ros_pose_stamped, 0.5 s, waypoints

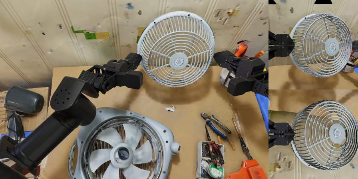R 548 -365 253, 81 28 -52, 56 -5 83, 0. L 582 -54 253, 67 -57 -48, -56 4 -83, 0. Camera 153 18 907, 41 -6 -91, -14 -99 0
right_pose: {position: {x: 0.5480, y: -0.3651, z: 0.2534}, orientation: {x: 0.583, y: 0.649, z: 0.428, w: 0.236}}
right_gripper: {position: 0.0000}
left_pose: {position: {x: 0.5822, y: -0.0540, z: 0.2527}, orientation: {x: -0.484, y: 0.710, z: -0.494, w: 0.132}}
left_gripper: {position: 0.0000}

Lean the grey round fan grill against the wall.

right_pose: {position: {x: 0.5468, y: -0.3803, z: 0.1954}, orientation: {x: 0.563, y: 0.635, z: 0.451, w: 0.275}}
left_pose: {position: {x: 0.5795, y: -0.0867, z: 0.1941}, orientation: {x: -0.440, y: 0.707, z: -0.534, w: 0.144}}
